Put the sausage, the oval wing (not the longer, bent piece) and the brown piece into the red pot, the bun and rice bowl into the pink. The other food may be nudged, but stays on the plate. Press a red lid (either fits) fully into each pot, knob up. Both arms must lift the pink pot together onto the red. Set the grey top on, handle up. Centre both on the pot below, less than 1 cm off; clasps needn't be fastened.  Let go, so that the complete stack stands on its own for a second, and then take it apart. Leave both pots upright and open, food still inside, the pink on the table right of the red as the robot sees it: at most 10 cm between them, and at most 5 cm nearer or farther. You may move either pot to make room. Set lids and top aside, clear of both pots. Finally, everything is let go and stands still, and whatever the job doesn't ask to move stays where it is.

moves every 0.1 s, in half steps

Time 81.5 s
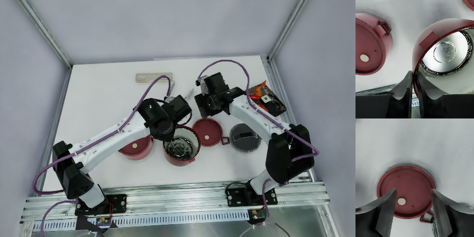C562 R530694362478586545590500544054 L486681324504594534597505474009

L551570480515492479492
L534562500515492479492
L523544515515490479492
L519536519515492481492
L517520517513494483492
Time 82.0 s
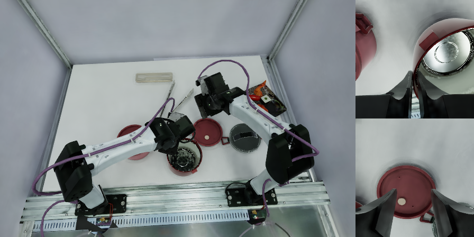C562 R530694362478586545590500544054 L489697319504594535597505476009

L509520512511494487492
L504512510508496490492
L500506508508496492492
L498502508506496494492
L498502508506496494492
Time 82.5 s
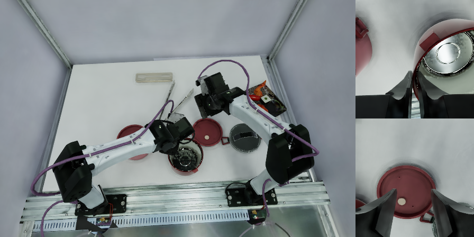C562 R530694362478586545590500544054 L490698320506593536597502476009

L498502508506496494492
L498502508506496494492
L498500508506496496526
L500500506504498498526
L500500506502498500523
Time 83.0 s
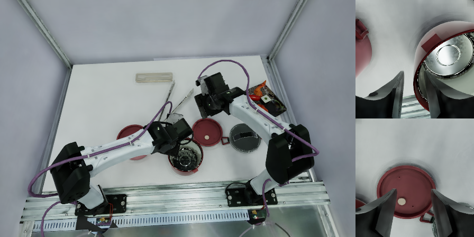C562 R530694362478586545590500544054 L489699320508592538597501478033

L502496502
L502496500
hold
hold
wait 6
L502496502
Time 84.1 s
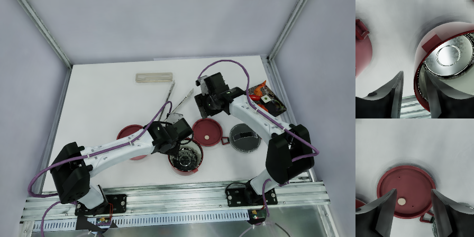C562 R530694362478586545590500544054 L489698321508592539598501478034

hold
hold
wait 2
R520498495492476494500 L488476493498502504500
R541496486487454489500 L477452485494502510500
R586498506479432483500 L484418499500508504500
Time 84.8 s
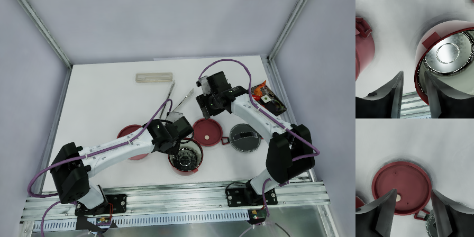C562 R534693362477588541585499552054 L489694320507592538597502477034

R621500530477418479500 L493398512508516496500
R642510551473402475500 L451408526514522493500
R646526553469390472500 L402418533518524491500
R639532555471382473495 L350440537522522491500
R633528557475380473495 L326464533524522493500
